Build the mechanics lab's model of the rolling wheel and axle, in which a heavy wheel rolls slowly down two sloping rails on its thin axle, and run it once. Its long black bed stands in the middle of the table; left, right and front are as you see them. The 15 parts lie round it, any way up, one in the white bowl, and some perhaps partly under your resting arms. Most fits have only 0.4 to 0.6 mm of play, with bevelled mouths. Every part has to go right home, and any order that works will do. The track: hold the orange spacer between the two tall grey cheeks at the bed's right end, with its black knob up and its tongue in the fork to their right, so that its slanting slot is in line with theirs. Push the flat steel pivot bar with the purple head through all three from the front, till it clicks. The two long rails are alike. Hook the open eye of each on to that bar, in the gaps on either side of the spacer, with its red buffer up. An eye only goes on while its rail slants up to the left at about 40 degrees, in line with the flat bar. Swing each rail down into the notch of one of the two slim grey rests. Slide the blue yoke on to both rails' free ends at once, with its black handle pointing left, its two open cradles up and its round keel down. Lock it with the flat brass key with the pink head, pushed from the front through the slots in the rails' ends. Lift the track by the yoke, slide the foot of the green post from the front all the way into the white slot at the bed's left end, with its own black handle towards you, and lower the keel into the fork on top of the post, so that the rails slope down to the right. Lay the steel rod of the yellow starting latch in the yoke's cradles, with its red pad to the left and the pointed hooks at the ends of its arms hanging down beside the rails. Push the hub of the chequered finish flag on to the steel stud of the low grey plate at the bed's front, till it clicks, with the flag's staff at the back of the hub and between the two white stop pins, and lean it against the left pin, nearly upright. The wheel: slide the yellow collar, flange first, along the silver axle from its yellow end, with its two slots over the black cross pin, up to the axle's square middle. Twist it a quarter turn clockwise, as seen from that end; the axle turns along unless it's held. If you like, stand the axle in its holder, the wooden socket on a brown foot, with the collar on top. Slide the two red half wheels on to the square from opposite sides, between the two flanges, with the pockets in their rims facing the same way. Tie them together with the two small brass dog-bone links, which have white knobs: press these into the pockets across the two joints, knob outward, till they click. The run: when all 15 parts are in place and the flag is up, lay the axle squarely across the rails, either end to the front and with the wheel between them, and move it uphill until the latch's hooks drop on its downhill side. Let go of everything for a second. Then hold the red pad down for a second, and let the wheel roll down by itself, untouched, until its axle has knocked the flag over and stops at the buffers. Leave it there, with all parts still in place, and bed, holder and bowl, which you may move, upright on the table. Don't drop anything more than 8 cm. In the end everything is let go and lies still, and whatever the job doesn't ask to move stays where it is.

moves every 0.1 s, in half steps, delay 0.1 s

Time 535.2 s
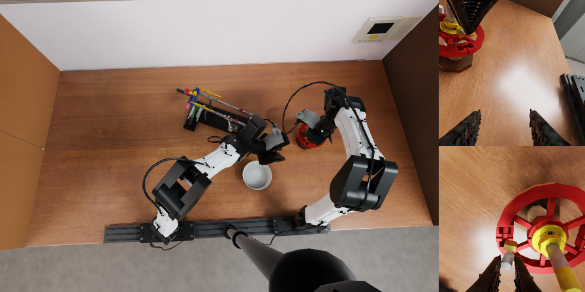C572 R589709324497600498572504569010 L560704307587548490508466406040

L501502496
hold
hold
hold
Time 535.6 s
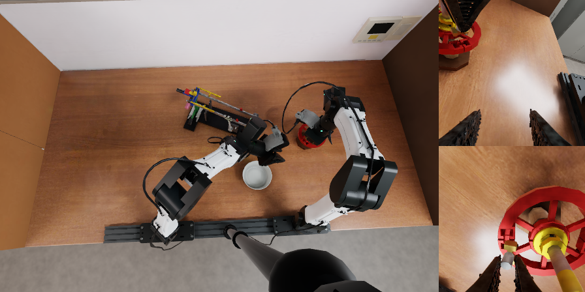C572 R589709324496600498572504570010 L560704306587548489507465407040

hold
R503504497499500504491
R501506496497498509491
R500510494496494516491
R497512494496492518491
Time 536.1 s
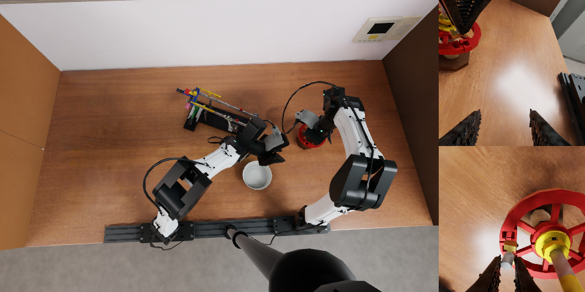C572 R588711324492600497570508571010 L560704306587547489507465406040

R501512496498494514491
R501508499500494508491
R501506499502496504491
R504506498
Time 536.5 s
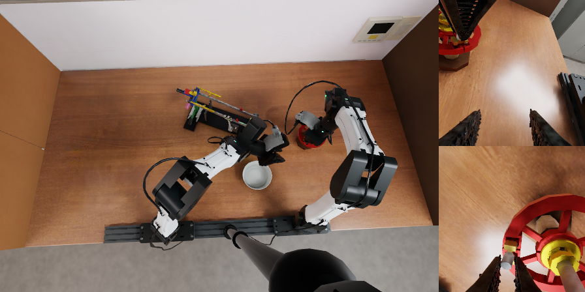C572 R587712324487599495568512572010 L560704306587547489507465406040

R504504498
R506502500
R506502500
R506502500
R507500501
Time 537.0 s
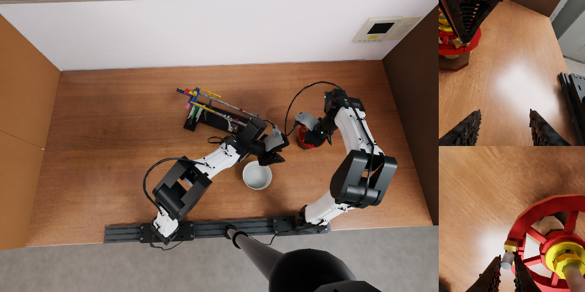C572 R587713323487599495568513572010 L560704306587547489507465406040

R507500501
R504500501
hold
hold
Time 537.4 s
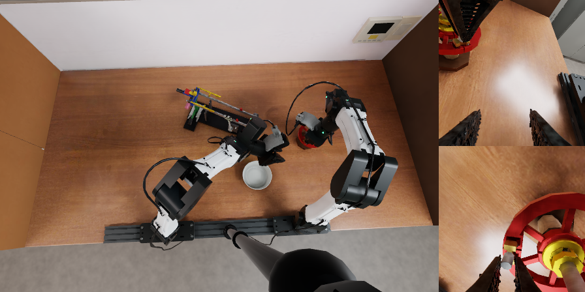C572 R588713324487599496568512573010 L560704306587547489507465406040

hold
R500502500
R500506500499500501491
R500510497
R500512497496500502491
R500508497
R499506499
